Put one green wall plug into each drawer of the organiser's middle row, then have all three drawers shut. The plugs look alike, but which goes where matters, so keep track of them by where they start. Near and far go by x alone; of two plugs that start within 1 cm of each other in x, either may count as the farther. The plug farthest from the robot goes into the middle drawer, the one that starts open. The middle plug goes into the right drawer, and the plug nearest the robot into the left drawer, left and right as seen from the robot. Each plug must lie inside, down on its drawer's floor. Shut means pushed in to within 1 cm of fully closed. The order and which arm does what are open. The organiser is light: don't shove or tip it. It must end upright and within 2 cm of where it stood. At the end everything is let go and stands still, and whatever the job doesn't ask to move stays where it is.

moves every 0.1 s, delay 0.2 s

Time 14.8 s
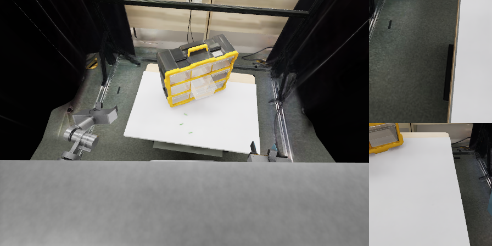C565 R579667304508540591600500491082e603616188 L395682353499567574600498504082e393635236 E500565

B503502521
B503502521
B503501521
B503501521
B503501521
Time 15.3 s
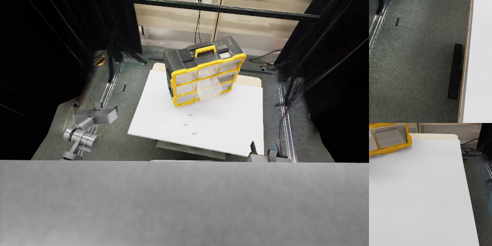C565 R579667304509540591600500491082e603616187 L395682353499567574600498504082e393635236 E500565

B503501521
B503502521
B503502520
B503502520
B503501521
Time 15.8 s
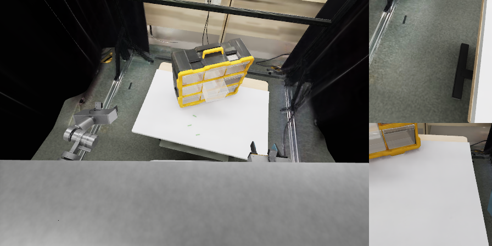C565 R587664305510540591599500490082e610613188 L404679356500567574600498503082e400633238 E500565

B503501521
B503501521
B503501521
B503501521
B503501521
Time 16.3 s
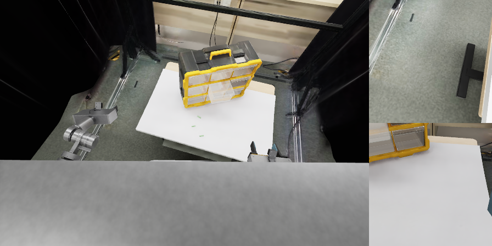C564 R584665303510540591599500489082e606614186 L401680355500567574600498502082e396633238 E500565

B503502521
B503502520
B503502520
B504501520
B504501521
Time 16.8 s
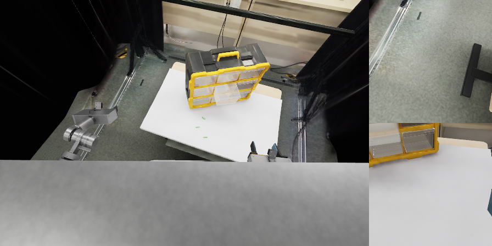C564 R584665303510540591599500489082e606614186 L401680355500567574600498502082e396633238 E500565

B504501521
B503501521
B503501521
B503501521
B503501521
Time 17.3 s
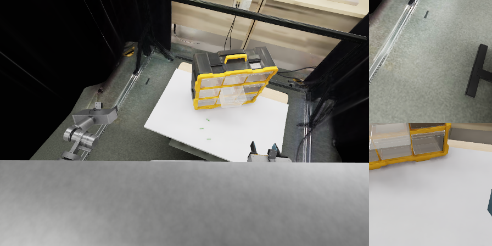C565 R585663303509540591599500490082e608612186 L402678354499567574600498503082e399632237 E500565

B503501521
B503501521
B503501521
B503501520
B503501520
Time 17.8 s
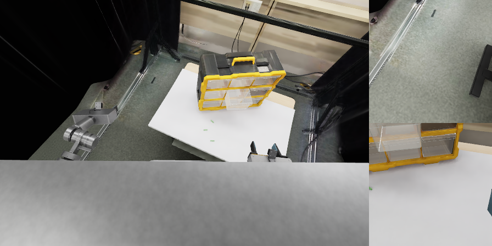C565 R585663303509540591599500490082e608612186 L402678354499567574600498503082e399632237 E500565

B503501520
B503502521
B503502521
B504501521
B504501521
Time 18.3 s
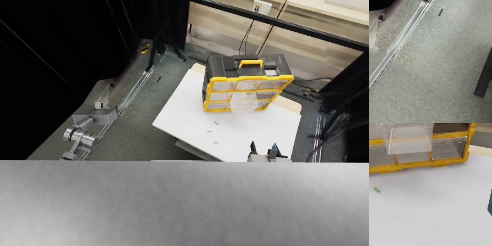C565 R584663302510540591599500489082e606612185 L401678354500567574600498503082e397631236 E500565

B504501521
B503501521
B503501521
B503501521
B503501520
